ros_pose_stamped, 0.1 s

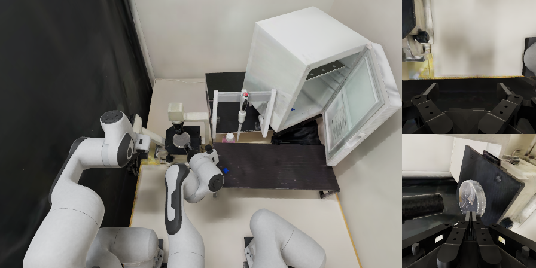R 436 70 243, 77 39 -52, -47 -22 -86, 1. L 320 276 314, -3 1 -100, -100 3 3, 85. Camera -105 -15 1177, 55 1 -83, -2 -100 -3
right_pose: {position: {x: 0.4360, y: 0.0698, z: 0.2431}, orientation: {x: -0.737, y: 0.463, z: -0.254, w: 0.422}}
right_gripper: {position: 0.0011}
left_pose: {position: {x: 0.3197, y: 0.2755, z: 0.3137}, orientation: {x: 0.695, y: -0.719, z: -0.014, w: 0.008}}
left_gripper: {position: 0.0850}

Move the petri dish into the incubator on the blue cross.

right_pose: {position: {x: 0.4345, y: 0.0674, z: 0.2478}, orientation: {x: -0.736, y: 0.458, z: -0.263, w: 0.424}}
right_gripper: {position: 0.0004}
